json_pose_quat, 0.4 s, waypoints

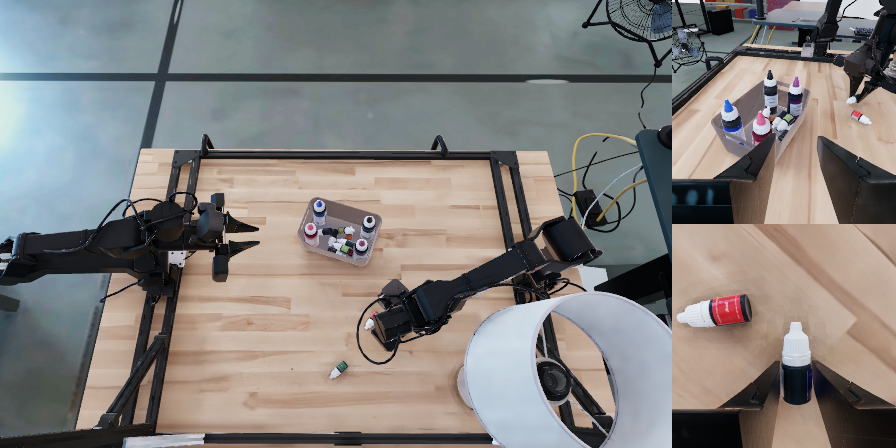R -99 -130 29, 13 12 -98, 65 -76 -1, 20. L 43 210 193, 15 -93 -34, -99 -17 0, 27. Camera -293 31 1006, 41 0 -91, 0 -100 0
{"right": {"position": [-0.099, -0.130, 0.029], "rotation": [0.035, -0.933, -0.347, -0.085], "gripper": 0.020}, "left": {"position": [0.043, 0.210, 0.193], "rotation": [0.374, 0.625, -0.527, 0.439], "gripper": 0.027}}

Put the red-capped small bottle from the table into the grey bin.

{"right": {"position": [-0.006, -0.032, 0.104], "rotation": [0.019, -0.878, -0.474, -0.066], "gripper": 0.005}, "left": {"position": [0.042, 0.210, 0.194], "rotation": [0.374, 0.624, -0.527, 0.439], "gripper": 0.026}}
